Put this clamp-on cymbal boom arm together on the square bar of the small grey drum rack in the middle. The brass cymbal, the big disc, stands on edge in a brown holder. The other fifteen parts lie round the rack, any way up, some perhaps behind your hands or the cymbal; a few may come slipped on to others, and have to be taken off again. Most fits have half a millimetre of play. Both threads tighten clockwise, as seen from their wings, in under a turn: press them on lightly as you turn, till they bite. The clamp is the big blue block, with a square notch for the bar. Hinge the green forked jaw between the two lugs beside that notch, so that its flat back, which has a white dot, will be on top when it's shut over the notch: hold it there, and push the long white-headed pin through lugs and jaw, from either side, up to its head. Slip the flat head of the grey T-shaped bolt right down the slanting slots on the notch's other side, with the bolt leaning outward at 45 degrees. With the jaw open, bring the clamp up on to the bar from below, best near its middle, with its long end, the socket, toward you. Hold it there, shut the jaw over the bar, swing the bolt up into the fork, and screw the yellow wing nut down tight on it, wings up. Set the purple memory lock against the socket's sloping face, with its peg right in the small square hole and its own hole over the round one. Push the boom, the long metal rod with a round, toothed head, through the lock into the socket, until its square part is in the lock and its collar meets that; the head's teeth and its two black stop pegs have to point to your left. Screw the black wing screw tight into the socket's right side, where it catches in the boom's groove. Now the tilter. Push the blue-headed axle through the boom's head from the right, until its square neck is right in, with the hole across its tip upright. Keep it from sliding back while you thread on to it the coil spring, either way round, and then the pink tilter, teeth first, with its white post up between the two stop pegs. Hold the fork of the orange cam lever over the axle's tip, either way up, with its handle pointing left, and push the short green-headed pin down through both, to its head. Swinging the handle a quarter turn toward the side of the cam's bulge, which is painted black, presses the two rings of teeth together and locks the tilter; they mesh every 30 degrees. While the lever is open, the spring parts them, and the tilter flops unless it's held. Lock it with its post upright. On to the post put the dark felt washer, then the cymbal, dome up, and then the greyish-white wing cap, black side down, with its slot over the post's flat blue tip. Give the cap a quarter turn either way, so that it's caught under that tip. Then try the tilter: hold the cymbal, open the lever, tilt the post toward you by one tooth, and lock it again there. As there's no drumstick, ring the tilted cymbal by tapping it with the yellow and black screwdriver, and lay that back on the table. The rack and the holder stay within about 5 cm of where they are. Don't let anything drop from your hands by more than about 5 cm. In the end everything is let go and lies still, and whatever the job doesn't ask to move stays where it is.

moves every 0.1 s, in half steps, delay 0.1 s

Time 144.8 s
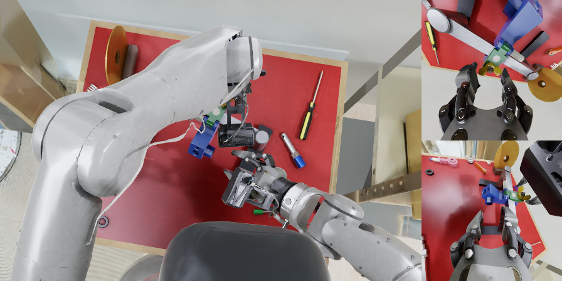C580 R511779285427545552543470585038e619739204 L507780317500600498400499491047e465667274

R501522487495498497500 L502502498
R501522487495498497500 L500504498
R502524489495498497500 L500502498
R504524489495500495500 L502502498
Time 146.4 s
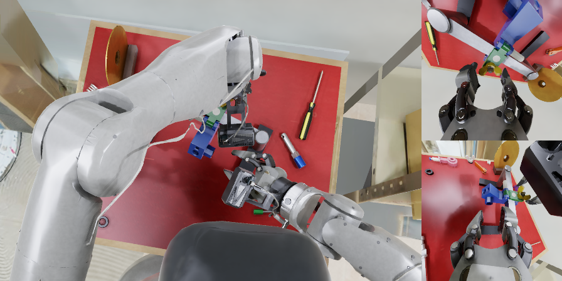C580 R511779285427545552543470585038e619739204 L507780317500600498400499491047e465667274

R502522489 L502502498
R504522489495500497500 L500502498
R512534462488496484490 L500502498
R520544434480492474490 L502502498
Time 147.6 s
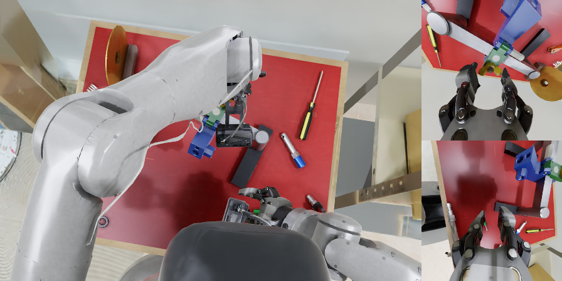C580 R518788264442574534526478594028e622734204 L507780317500600498400500496047e465667274

R523538429480490474500 L502504498500518500490
R513530440483492481500 L502504498500512502490e493506504
R512528442483492481500 L500504498500512502490e491506506
R521536428478490474500 L501504496500514498490
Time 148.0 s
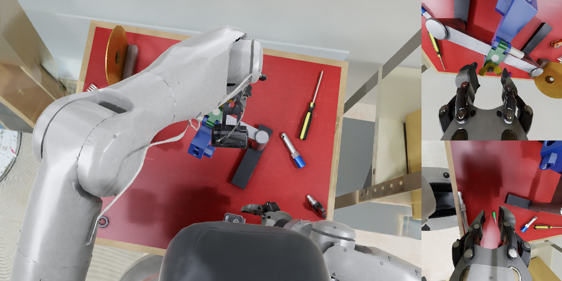C580 R521792255451584524520483597028e622735204 L507780317499600498400499505048e464667274

R512528442483490481500 L502504498500512500490
R511524448486492483500 L499504496
R516526445485492479500 L499504496
R512526444483492481500 L499504496
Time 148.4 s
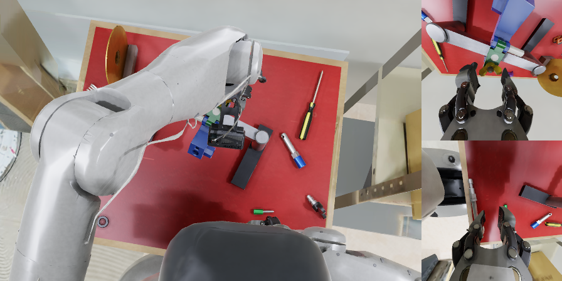C580 R524796245462591514514490599028e620737206 L507780317500600498401500510047e464667275

R509520459487494489500 L499504496
R509522467492496490500 L499504496e491506504
R511526469492496490500 L499504496e491506504
R508526470492496492500e497500515 L501504496
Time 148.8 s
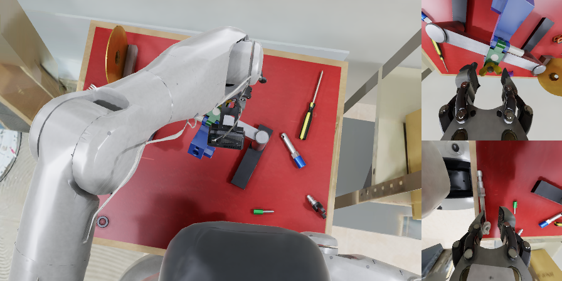C580 R526798240468594509511495599028e619739208 L507780317499600498401499511047e463668275

R508526474492496492500e500496516 L499504496
R511524477492496492500 L499504496
R511524477492496492500 L499504496
R511524477494496491500 L499504496
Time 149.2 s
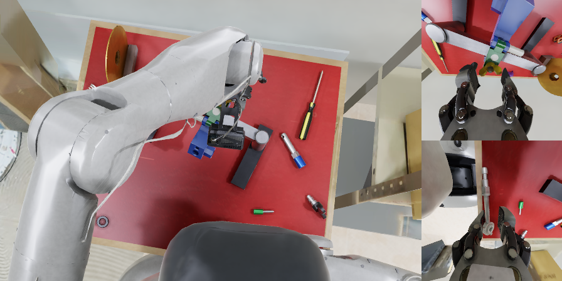C580 R526800237471596506509497600028e618738210 L507780317499600498401499511047e463668275

R509522477494496491500 L499504496
R508518480494498493500e499496513 L499504496
R506514482495498495500e503494512 L499504496
R508512488495496497500 L499504496
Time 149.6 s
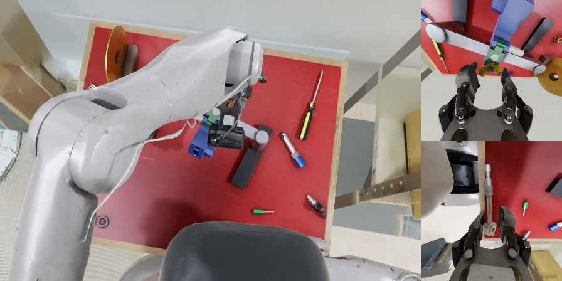C580 R526802236473596504509498600028e618739211 L507780317499600498401499511047e463668275

R510512488495498497500 L499504496
R511512487497498495500 L499504496
R510512488497498495500 L499504496
R508512488497498495500 L499504496
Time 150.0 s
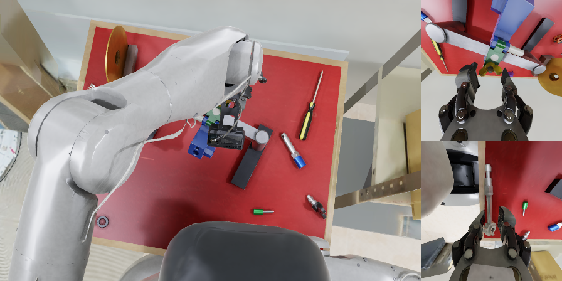C580 R526802236473596504508498600028e618738212 L507780317499600498401499511047e463668275

R507512486 L499504496
R508512488 L499504496
R509512486495498497500 L499504496
R509512486495498497500 L499504496
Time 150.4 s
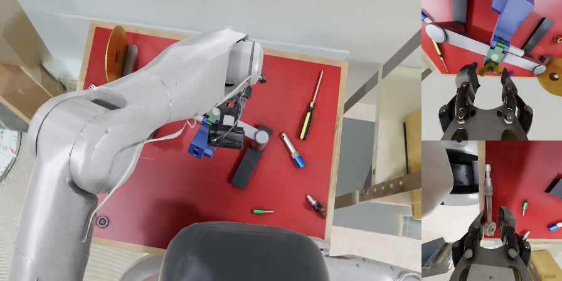C580 R526802236473596504508498600028e618738212 L507780317499600498401499511047e463668275

R510512488495498495500 L499504496
R508512488497498495500 L499504496
R508512490 L499504496
R508512488 L499504496
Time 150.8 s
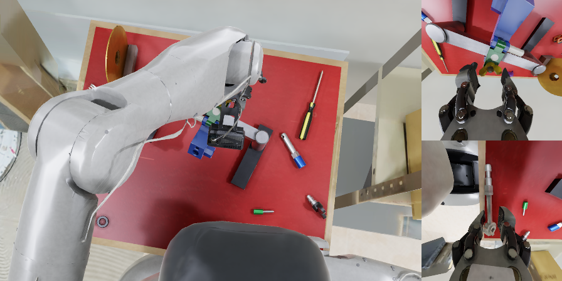C580 R526802236473596504508498600028e618738212 L507780317499600498401499511047e463668275

R507512486495498497500 L499504496
R507512486495498497500 L499504496
R509512486495498495500 L499504496
R509512486495498495500 L499504496
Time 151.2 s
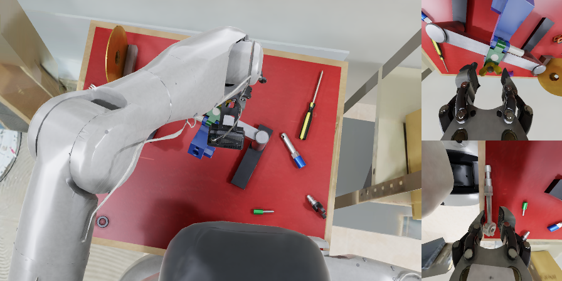C580 R526802236473596504508498600028e618738212 L507780317499600498401499511047e463668275

R510512488 L499504496
R508512488 L499504496
R508512490 L499504496
R508512490 L499504496
R508510488 L499504496500500500514
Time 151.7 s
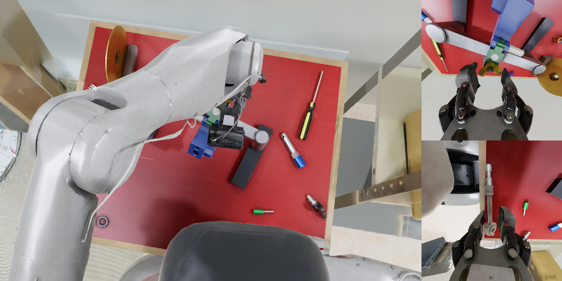C580 R526802236473596503508499600028e618738212 L507780317499600498401499511047e463668275

R508510488 L499504496500500500512
R508510488 L499504496500500500510
R508510488 L501496504
R508510488 L501496506
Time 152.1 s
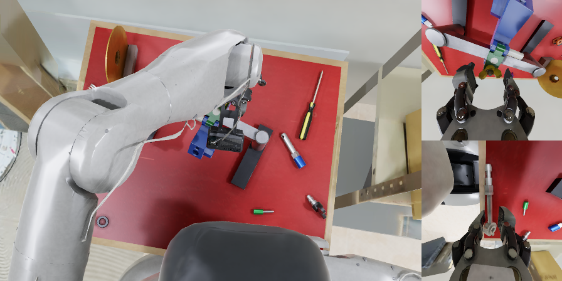C580 R526802236473596503508499600028e618738212 L507781316499600498401499511058e463668275

R506510490 L503496505
R505506493 L503496505
R503504495 L501496506
R501502496 L501494506
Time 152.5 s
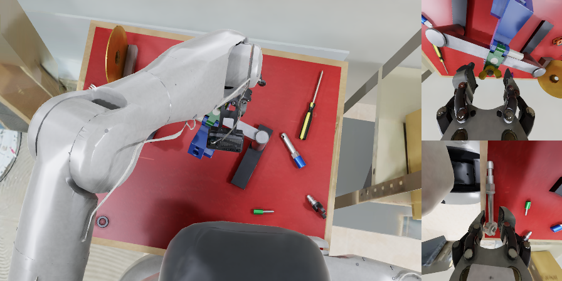C580 R527803235475597502507500600028e618738212 L507781316499600498401499511058e463668275

R501502496 L501494506
R501502496 L501496506
R501502496 L501496506
R501502496 L501494506
L501494506
L501496506
L501496506
L501494506
L501494506
L501496506
L501496506
L502470508
L502448510
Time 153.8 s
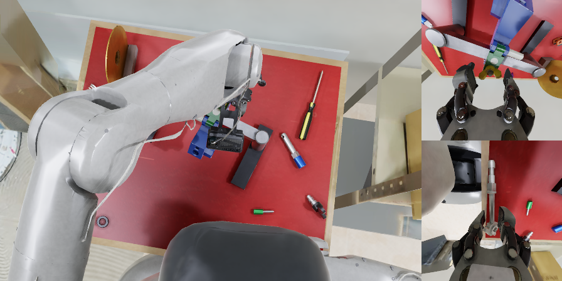C580 R527803234475597502507500600028e618738211 L507780315499600497401499511058e462668275

L499452543509510496500
L495472569517518492500
L488484566517514494500
L489492568518516496500
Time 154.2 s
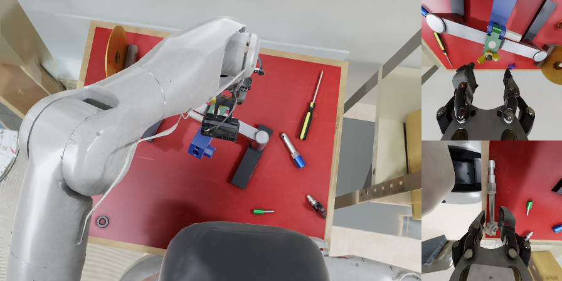C580 R527803234475597502507500600028e618738211 L507774323502600503402502519058e461665275

L488500574520522496500
L486502565518518496500e482516510
L483506563515520495500e480520513
L489510570517526492500
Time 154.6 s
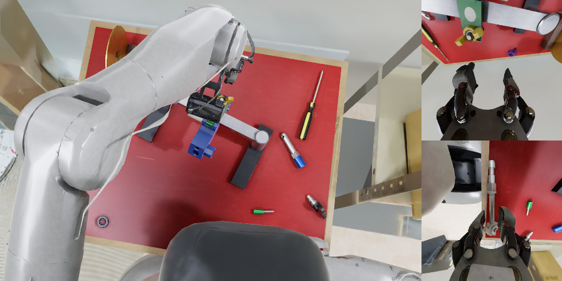C580 R527803234475597502507500600028e618738211 L505774335507599514406502534058e459667276

L485506553514516497500
L481512545512520499500
L484518555516532498500
L471530556514534499500
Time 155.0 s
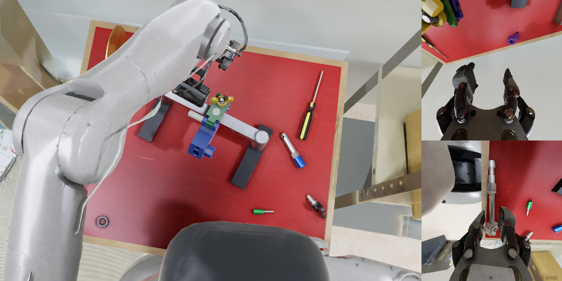C580 R527803234475597502507500600028e618738211 L503777345513597521414501551058e457672278

L472536547510534500500
L468542538509534502500
L468546530507534503500
L467550516503532503500
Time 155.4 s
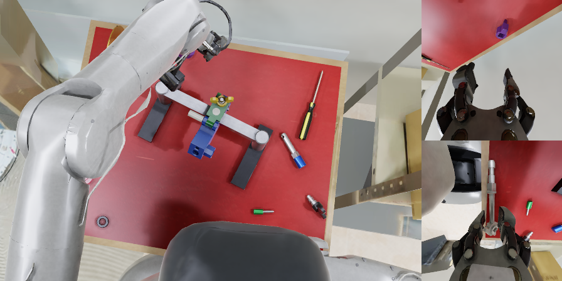C580 R527803234475597502507500600028e618738211 L498785353519596522431497572058e456680280

L467548509503528503500
L473542506501522504500
L483520508500510502500
L492514508502506502500
